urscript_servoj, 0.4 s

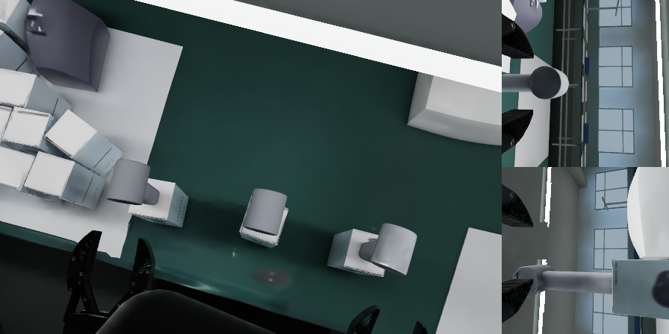R joints 49 -28 26 -89 -147 65 72, 134 -222 279, 97 -10 21, 10 99 0, 63. L joints 59 41 -33 -114 -20 -44 70, 136 207 313, 99 11 0, 11 -99 0, 62. Camera 159 12 964, 20 6 -98, 27 -96 0
servoj([0.8469, -0.4929, 0.4592, -1.5506, -2.5604, 1.1312, 1.2648]) # right
rq_move(103) # right
servoj([1.0258, 0.7184, -0.5772, -1.9868, -0.3534, -0.7671, 1.2191]) # left
rq_move(104) # left

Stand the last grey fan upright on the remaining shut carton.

halt
